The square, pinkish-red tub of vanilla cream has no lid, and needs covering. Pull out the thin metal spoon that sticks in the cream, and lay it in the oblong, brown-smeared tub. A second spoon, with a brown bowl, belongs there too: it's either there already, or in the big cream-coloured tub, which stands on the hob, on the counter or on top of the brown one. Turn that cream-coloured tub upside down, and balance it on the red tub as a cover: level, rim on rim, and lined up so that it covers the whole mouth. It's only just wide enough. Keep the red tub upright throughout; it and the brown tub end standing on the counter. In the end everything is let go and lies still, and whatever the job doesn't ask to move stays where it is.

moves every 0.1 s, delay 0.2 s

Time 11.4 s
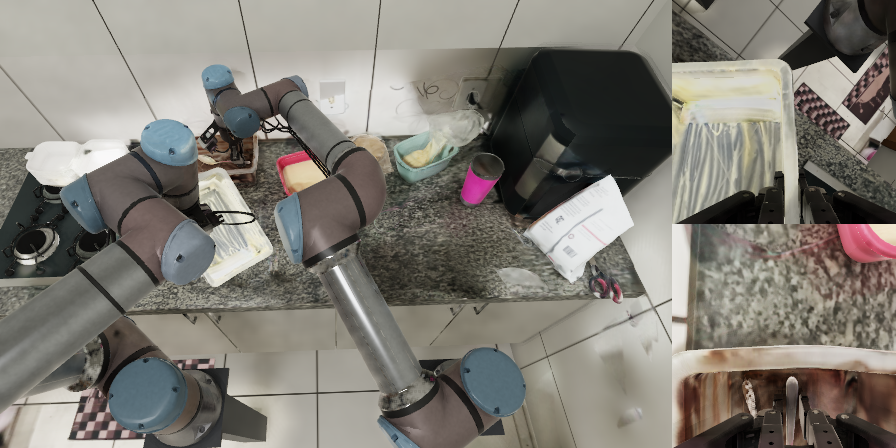C558 R426727449497600499510500400019 L417679351474596500426480436013

R499445500500500508500
R500421501500500511500
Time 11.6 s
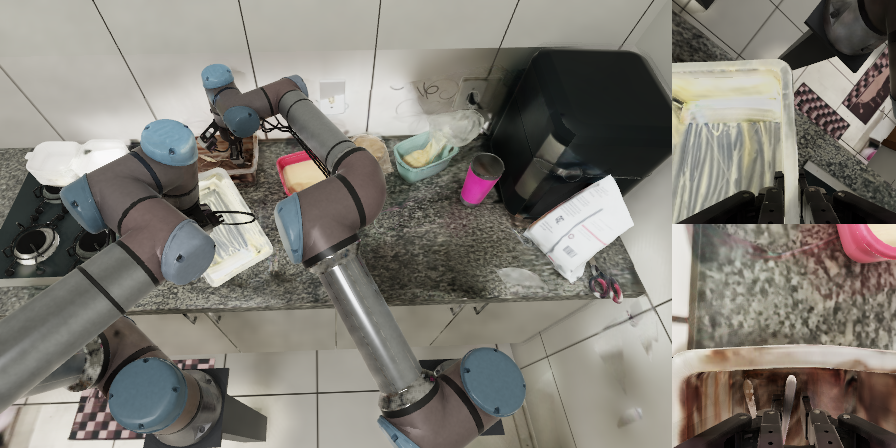C558 R426727449497600499510500400020 L417679351474596500426480436013

R510417493496513508540
R521417485492527504540
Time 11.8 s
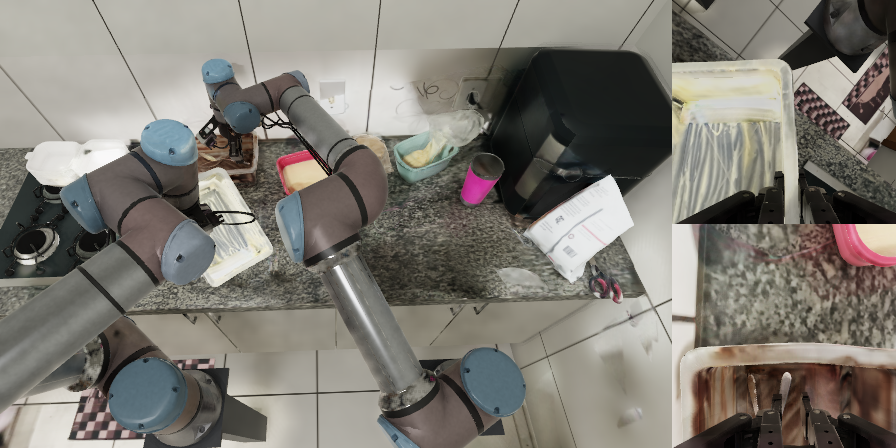C558 R426721449494600499510500400020 L417679351474596500426480436013

R532425478489541499540
R539433473487551496540
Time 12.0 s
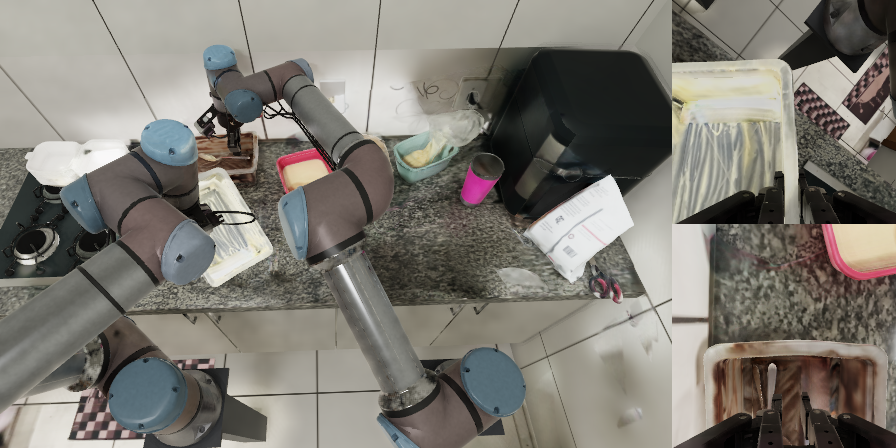C558 R426714449491600499509499400020 L417679351474596500426480436013

R544441470485557492540
R546448467484559490539
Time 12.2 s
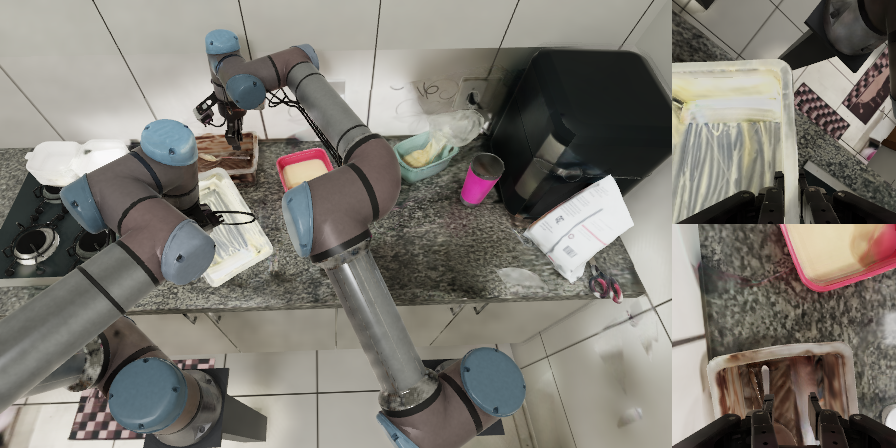C558 R430702446489599495492494400042 L417679351474596500426480436013

R547451466484561488527
R548452466485561487527
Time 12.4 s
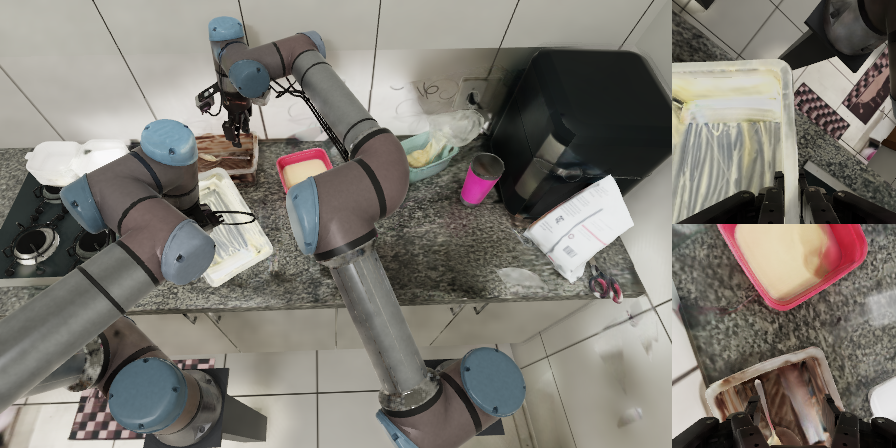C558 R435695443491599492469489406060 L417679351474596500426480436013

R548453466485561486515
R548454466486561484500
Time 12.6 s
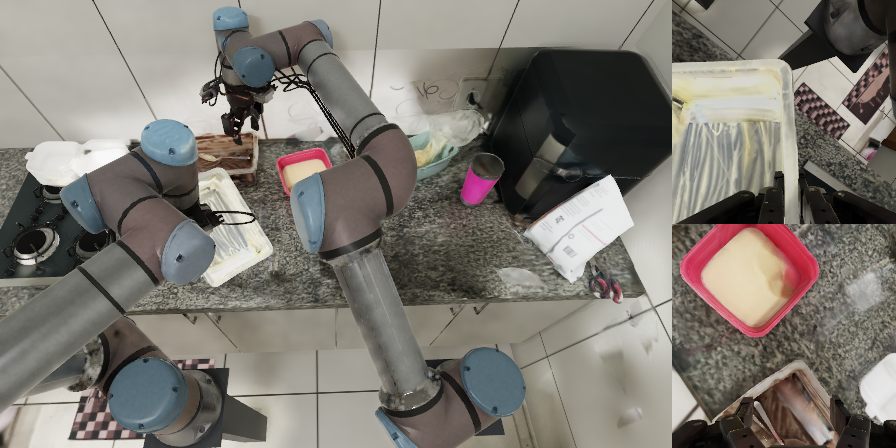C558 R441689439493599487446485417079 L417679351474596500426480436013

R548455466486561483500
R548456466486561482500
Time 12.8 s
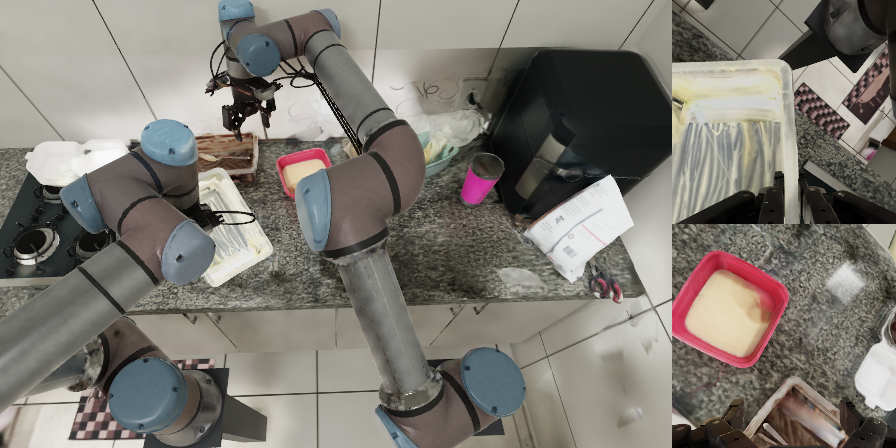C558 R445685436494598483431484430087 L417679351474596500426480436013

R548456465487561480500
R548457465487560479500
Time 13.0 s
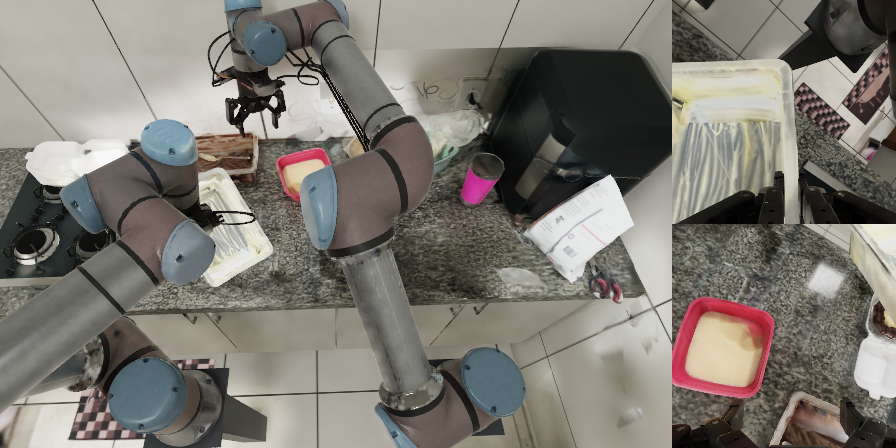C558 R451680432496598479414486450087 L417679351474596500426480436013

R548457465487560478500 L507499510503504502490
R548457465487559477500 L515497520507508503490
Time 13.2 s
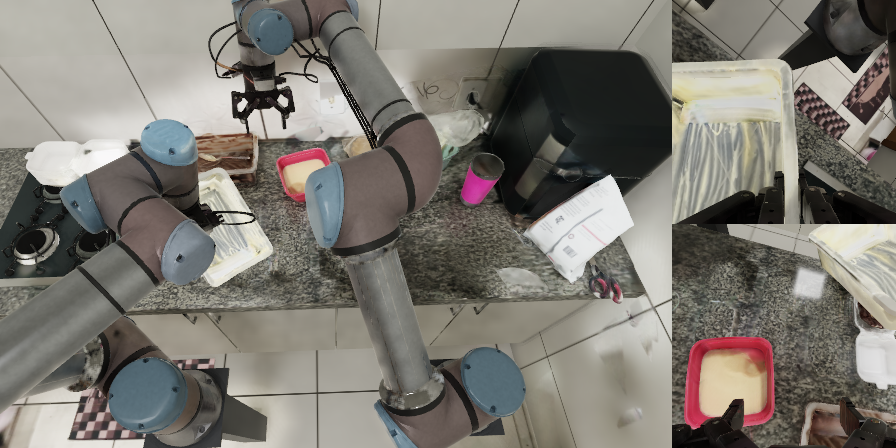C558 R456675428498597474404491474087 L417679351474596500426480436013

R548457465487559475500 L530500536514516505490
R548458465488558474500 L544504549520522506490
